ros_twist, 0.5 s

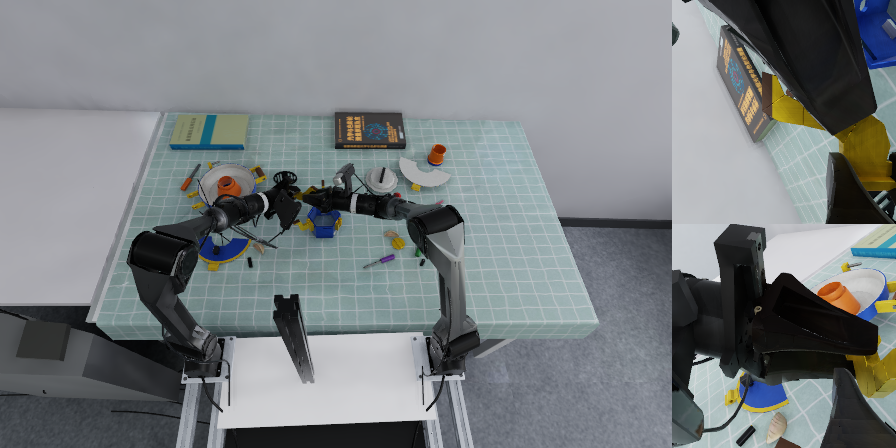R 404 51 144, 27 95 -18, 81 -33 -48, 28. L 416 97 137, 65 -54 -54, -30 47 -83, 25. Camera -194 -8 968, 52 -2 -85, -1 -100 2

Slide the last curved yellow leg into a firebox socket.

right_twist: {linear: {x: 0.001, y: 0.000, z: 0.000}, angular: {x: 0.00, y: 0.00, z: 0.00}}
right_gripper: {position: 0.027}
left_twist: {linear: {x: -0.003, y: 0.003, z: -0.003}, angular: {x: 0.02, y: -0.01, z: 0.00}}
left_gripper: {position: 0.000}
